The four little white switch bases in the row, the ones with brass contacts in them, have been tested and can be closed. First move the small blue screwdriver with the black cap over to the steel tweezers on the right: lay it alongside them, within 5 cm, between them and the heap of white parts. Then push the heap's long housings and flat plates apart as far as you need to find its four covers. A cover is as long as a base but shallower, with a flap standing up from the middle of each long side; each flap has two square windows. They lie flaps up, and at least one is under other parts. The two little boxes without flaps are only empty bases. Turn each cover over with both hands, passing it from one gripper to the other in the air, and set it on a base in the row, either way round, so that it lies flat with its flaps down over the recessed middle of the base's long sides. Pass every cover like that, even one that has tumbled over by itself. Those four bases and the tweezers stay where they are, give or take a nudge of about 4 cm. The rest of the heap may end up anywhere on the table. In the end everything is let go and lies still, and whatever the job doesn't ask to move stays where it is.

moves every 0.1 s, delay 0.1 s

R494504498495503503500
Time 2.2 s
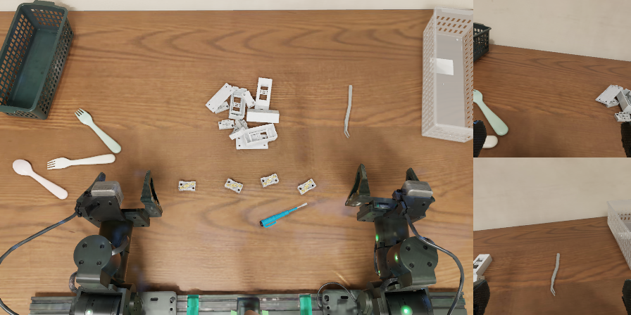C571 R571679308505508600599510495092 L446684306502514599599487500092

R489509497490506506500
R488509495487511509494
R495499494488518510494
R498492494490522512493
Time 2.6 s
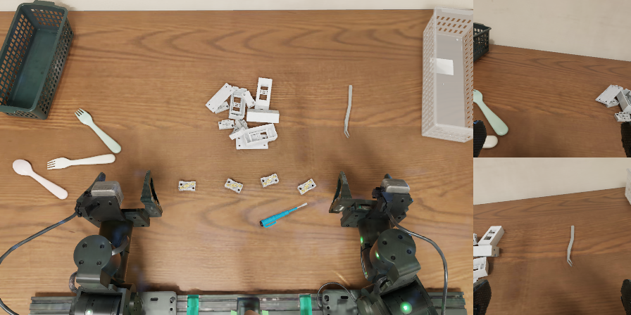C571 R562687307500525597599512497089 L446684306502514599599487500092

R500491495490525513500
R498491496491525515494
R494490498493525517500
R488490500494524519494
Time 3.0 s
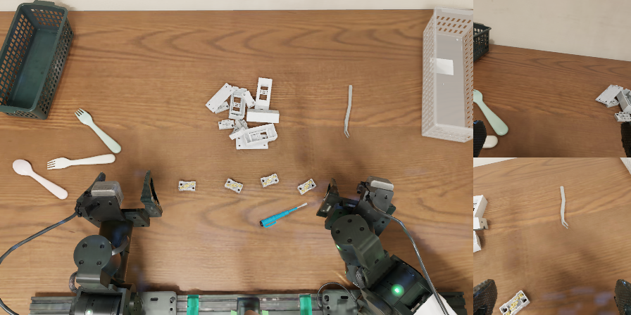C571 R558693303513548587597513479081 L446684306502514599599487500092

R483491501494522520500
R479493501494521520494
R476495501493520520500
R472499501491519521494
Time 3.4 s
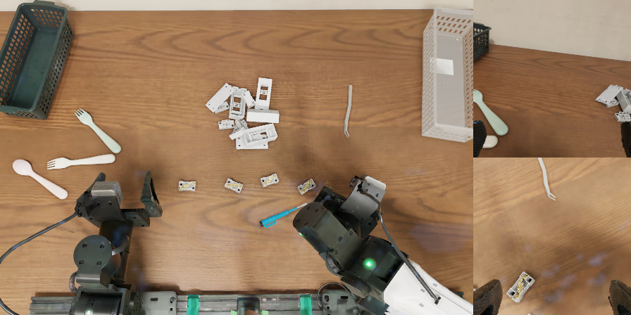C571 R555696300523562575590515460074 L446684306502514599599487500092

R470502500490517521500
R469504499488516520494
R468505498487515519500
R467507497486515518495
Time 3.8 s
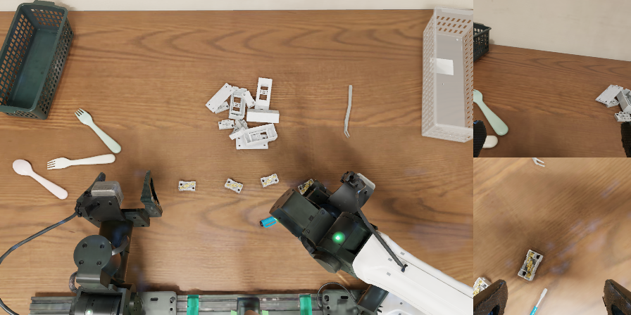C571 R548700298526578557578518440066 L446684306502514599599487500092

R468508497485515518500
R468509496485514517494
R469509496484514517495
R469509496483514516494
